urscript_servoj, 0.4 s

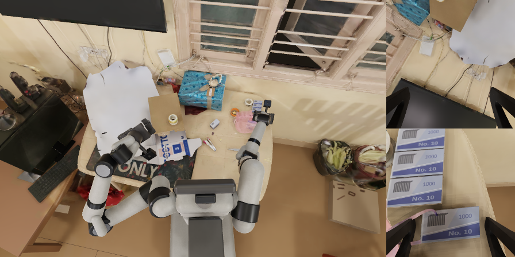R joints -21 0 33 -68 -22 48 -21, 592 -407 17, 59 -15 -79, -24 -97 0, 77. L joints 41 73 126 -140 30 -35 -92, 280 254 468, 77 2 -63, -35 85 -40, 89. Camera -153 21 1267, 47 2 -88, -1 -100 -2
servoj([-0.3684, -0.0070, 0.5673, -1.1821, -0.3807, 0.8459, -0.3729]) # right
rq_move(36) # right
servoj([0.7210, 1.2739, 2.1941, -2.4409, 0.5212, -0.6097, -1.6040]) # left
rq_move(2) # left

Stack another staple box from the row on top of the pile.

servoj([-0.3702, 0.0004, 0.5671, -1.1758, -0.3774, 0.8364, -0.3753]) # right
rq_move(111) # right
